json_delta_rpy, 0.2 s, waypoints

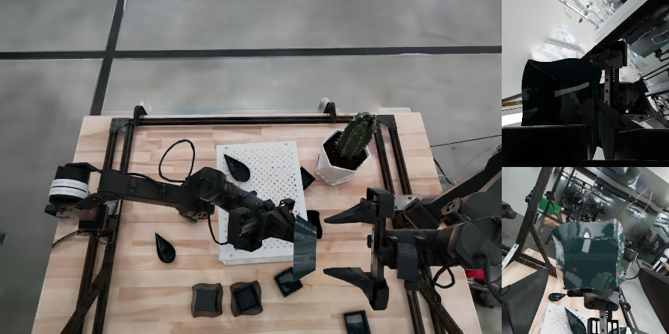R -124 -111 417, 4 100 -5, 88 -1 48, 79. L -102 -67 379, -57 -75 35, 37 -61 -70, 1. Camera -191 22 914, 39 -1 -92, -2 -100 0

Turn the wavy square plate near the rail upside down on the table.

{"right": {"position": {"x": -0.7, "y": 9.4, "z": -0.2}, "rotation": {"roll": 0.2, "pitch": -0.1, "yaw": 0.3}, "grip": 1.00}, "left": {"position": {"x": 0.6, "y": 0.7, "z": 0.5}, "rotation": {"roll": 0.0, "pitch": 0.0, "yaw": -0.3}, "grip": 0.00}}
